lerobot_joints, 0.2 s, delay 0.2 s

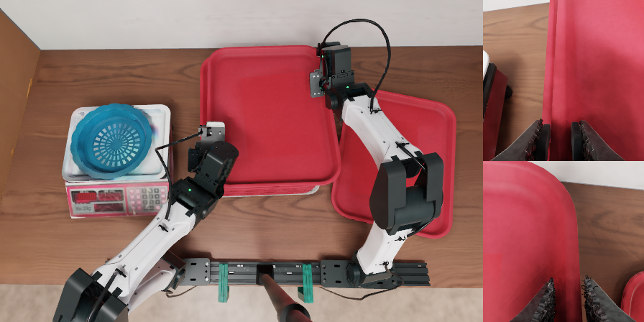R joints 12 114 88 -21 12 1, 535 -173 162, 70 -7 -71, 5 -99 15, 16. L joints -35 69 41 -14 -33 -15, 326 148 182, 82 12 -56, 2 -98 -18, 14. Camera 32 45 916, 31 2 -95, 1 -100 -2
{"right_j1.pos": 12.4, "right_j2.pos": 113.6, "right_j3.pos": 88.1, "right_j4.pos": -20.5, "right_j5.pos": 12.2, "right_j6.pos": 0.7, "right_grip.pos": 17, "left_j1.pos": -34.8, "left_j2.pos": 69.2, "left_j3.pos": 40.7, "left_j4.pos": -14.1, "left_j5.pos": -33.1, "left_j6.pos": -14.7, "left_grip.pos": 15}

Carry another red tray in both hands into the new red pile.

{"right_j1.pos": 4.1, "right_j2.pos": 104.0, "right_j3.pos": 79.3, "right_j4.pos": -17.1, "right_j5.pos": 9.6, "right_j6.pos": -4.2, "right_grip.pos": 0, "left_j1.pos": -46.3, "left_j2.pos": 77.2, "left_j3.pos": 49.5, "left_j4.pos": -17.5, "left_j5.pos": -40.4, "left_j6.pos": -21.3, "left_grip.pos": 0}
